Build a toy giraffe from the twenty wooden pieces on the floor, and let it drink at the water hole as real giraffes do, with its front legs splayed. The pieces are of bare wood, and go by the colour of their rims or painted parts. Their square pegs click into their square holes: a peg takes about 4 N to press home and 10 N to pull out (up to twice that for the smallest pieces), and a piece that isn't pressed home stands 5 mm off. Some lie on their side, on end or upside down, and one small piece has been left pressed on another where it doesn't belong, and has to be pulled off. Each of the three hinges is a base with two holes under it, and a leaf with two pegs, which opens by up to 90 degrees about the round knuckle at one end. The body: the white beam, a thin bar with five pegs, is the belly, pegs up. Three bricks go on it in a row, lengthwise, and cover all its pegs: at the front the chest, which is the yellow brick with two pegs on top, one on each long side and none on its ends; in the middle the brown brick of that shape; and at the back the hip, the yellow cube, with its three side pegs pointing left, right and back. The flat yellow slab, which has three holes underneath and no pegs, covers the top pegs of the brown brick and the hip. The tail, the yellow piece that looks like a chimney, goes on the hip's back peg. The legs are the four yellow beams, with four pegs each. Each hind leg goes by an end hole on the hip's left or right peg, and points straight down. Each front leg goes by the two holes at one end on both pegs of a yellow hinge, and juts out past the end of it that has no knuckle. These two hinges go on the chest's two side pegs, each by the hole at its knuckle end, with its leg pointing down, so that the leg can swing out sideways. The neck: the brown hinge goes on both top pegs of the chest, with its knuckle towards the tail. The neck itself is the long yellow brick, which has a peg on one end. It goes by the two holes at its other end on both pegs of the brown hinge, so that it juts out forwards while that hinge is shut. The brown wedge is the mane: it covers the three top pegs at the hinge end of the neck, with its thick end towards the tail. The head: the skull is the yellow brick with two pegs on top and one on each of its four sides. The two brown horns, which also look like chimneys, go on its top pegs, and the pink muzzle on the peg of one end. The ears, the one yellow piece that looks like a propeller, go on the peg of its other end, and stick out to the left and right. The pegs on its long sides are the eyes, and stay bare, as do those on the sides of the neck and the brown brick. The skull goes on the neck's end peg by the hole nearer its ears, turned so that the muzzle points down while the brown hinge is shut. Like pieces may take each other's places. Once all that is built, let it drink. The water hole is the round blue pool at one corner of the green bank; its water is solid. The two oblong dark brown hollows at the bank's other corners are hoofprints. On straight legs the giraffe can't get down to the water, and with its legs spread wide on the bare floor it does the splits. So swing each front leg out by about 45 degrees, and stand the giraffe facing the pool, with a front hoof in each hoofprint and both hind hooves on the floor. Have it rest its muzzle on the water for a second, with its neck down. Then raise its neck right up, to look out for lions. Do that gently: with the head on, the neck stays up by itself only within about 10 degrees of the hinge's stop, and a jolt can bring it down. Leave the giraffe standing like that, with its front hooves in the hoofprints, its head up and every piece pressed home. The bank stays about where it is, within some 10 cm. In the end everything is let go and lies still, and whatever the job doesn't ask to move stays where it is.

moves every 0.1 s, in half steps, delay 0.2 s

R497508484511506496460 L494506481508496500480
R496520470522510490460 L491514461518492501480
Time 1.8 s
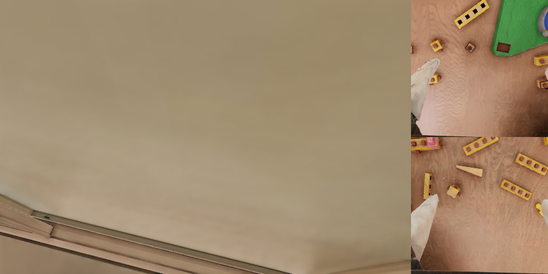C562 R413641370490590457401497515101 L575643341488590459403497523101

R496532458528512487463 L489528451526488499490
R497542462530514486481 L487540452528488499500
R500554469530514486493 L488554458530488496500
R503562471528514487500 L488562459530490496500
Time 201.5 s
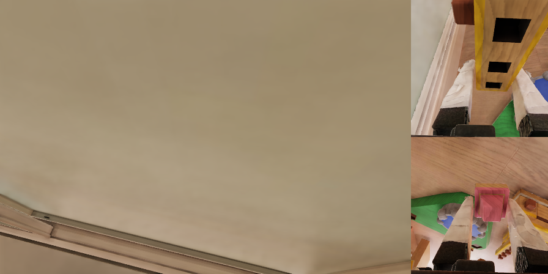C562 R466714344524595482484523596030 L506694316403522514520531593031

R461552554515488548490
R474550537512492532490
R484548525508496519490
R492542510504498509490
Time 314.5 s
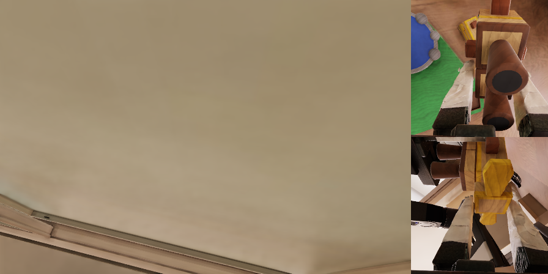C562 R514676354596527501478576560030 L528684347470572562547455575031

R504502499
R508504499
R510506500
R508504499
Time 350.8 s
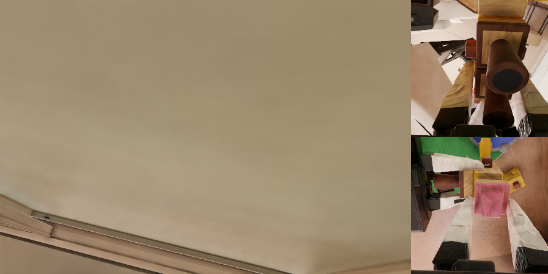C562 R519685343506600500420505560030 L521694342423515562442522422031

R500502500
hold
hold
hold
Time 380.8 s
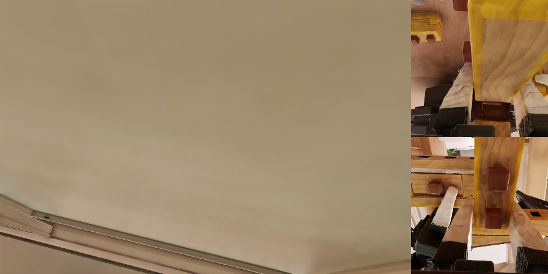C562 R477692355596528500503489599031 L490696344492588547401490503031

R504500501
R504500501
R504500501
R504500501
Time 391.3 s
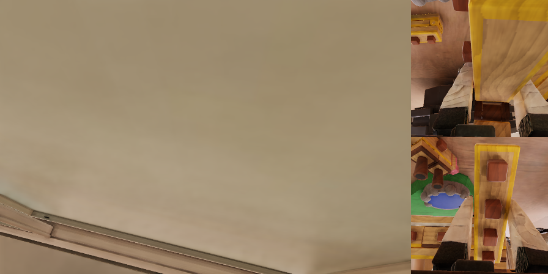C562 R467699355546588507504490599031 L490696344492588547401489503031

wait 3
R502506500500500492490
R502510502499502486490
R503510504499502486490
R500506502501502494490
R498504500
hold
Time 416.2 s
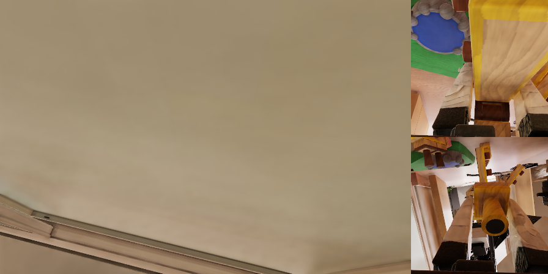C562 R440695358587548509499483599030 L493693354526596505493496600031

R595470488487496474490
R569482497493498485490
R544490506499498492490
R518496509
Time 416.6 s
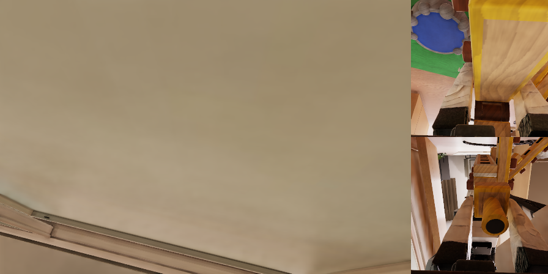C562 R459689353595531507493497600030 L493693354526596505493496600031

R505496507
R503496506
R503496506
R501496506
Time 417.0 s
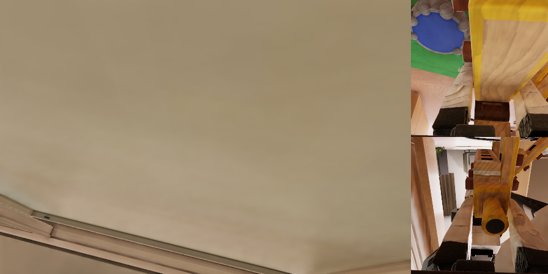C562 R463689353595529507493497600030 L493693354526596505493496600031

R501496506
R501496504
hold
hold
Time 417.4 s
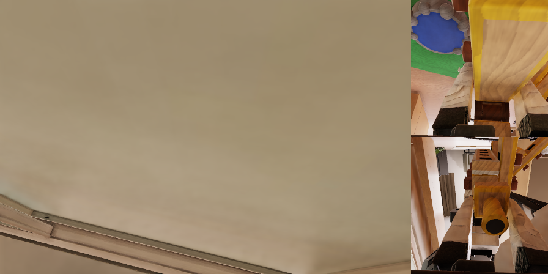C562 R463689353595529508493497600030 L493693354526596505493496600031

hold
hold
R506500497
R511500494498500498490
R513500492
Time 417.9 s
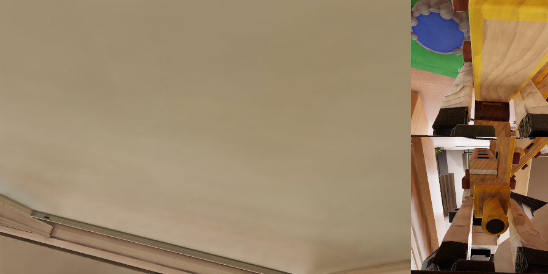C562 R463688354595529508493496600030 L493693354526596505493496600031

R513502492496500499490
R511502494
R508500499
R506500501
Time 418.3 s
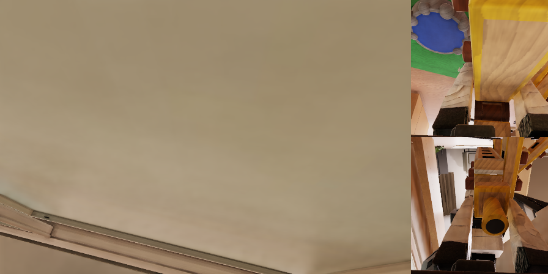C562 R466688352596528508493498600030 L493693354526596505493496600031

R505500503
hold
hold
hold
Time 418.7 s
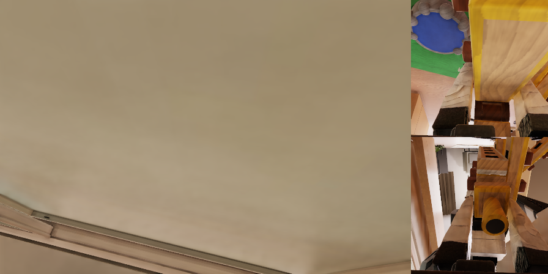C562 R467688352596528507493499600030 L493693354526596505493496600031

hold
R494504501
R490504500
R494504499
R499502496
R501502496
R503502495
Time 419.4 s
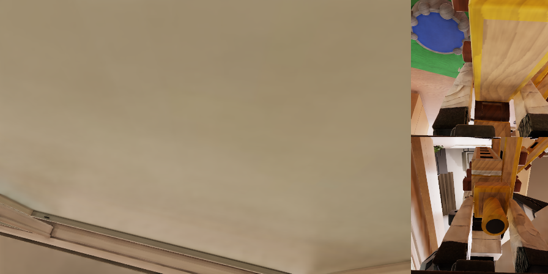C562 R466688353596528508492497600030 L493693354526596505493496600031

hold
R502500498
hold
hold
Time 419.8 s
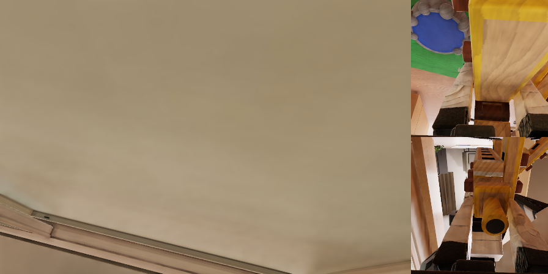C562 R467689353596528508493498600030 L493693354526596505493496600031

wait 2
R502500498
R504500497
hold
R502500500
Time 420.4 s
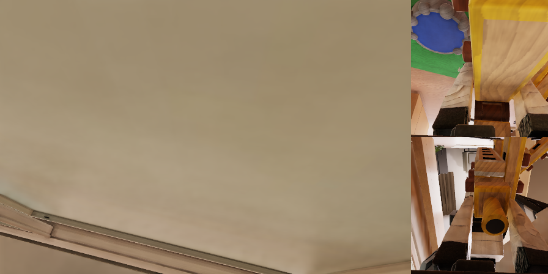C562 R467689353596528507493498600030 L493693354526596505493496600031

R502502500
R502502502
R504500501
hold
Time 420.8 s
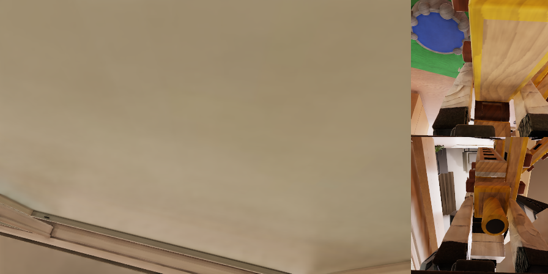C562 R467689353596528507493498600030 L493693354526596505493496600031

R504500499
hold
R504500501
R504500501
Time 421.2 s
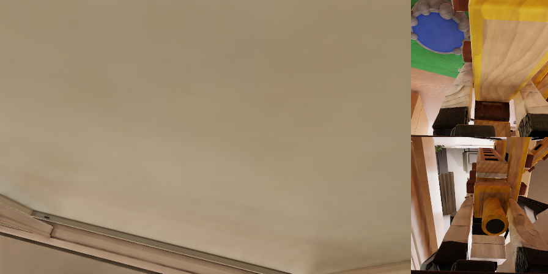C562 R468689352596528507493498600030 L493693354526596505493496600031

R509500502
R513500502
R509500502
hold
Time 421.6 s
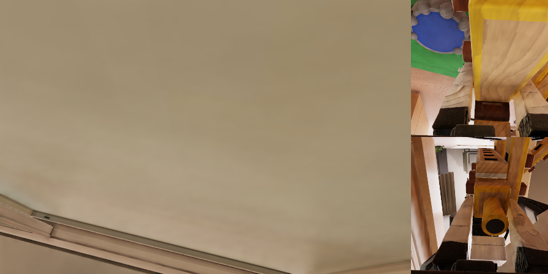C562 R469689352596528507493498600030 L493693354526596505493496600031

hold
hold
R506500501 L492496500498498502490
R510498500500498498490 L487496498499496504490
R513498502 L486494499499496506490
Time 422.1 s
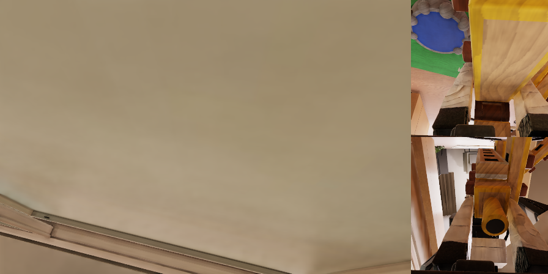C562 R469689353596529507493498600030 L494693354526596505493497600031

R513496502501498496490 L479492498500494508490
R513494502501498494490 L475490497500492508490
R512494500499498494490 L473490495500490508490
R513492502 L473490495498490511490
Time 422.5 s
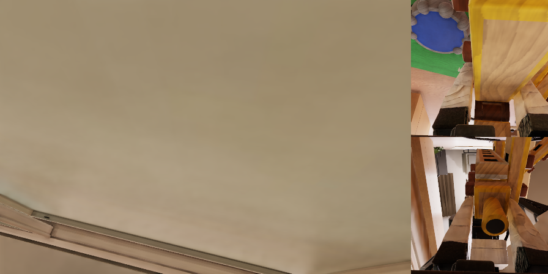C562 R470689353595529508492497600030 L494694355526596505494497600031

R513492502499498494490 L469490496498490511490
R513492502501498494490 L470488493498490511490
R513492502501500494490 L470488493498490511490
R513492502499500494490 L472488493498490511490
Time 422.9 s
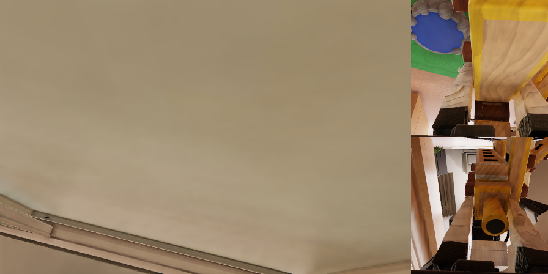C562 R470689353595529508492497600030 L493694355526596505493497600031

R511492502499498494490 L472488493500492510490
R511492502 L475488495500492508490
R511492502 L475488495500492508490
R511492502 L474488493498492509490
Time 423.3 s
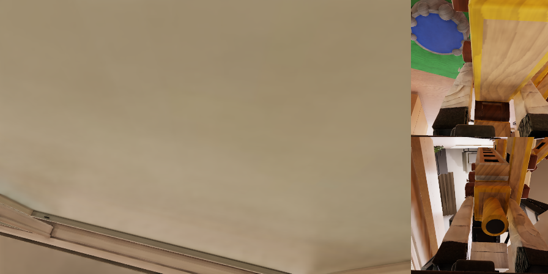C562 R470689353596528508492496600030 L493694355525597505493496600031

R511494502 L474490493498492509490
R511494502 L474490493498492509490
R511494502 L474490493498492509490
R511492502 L474490493498492509490
R511492502 L474490493498492509490
R511494502 L474490493498492509490
R511494502 L474490493498492509490
R511492502 L474490493498492509490
R506494501497500496490 L482492493499494506490
R504496499 L489496496499496504490
R502498498498500498490 L493498497
R500498498 L497500496498498502490
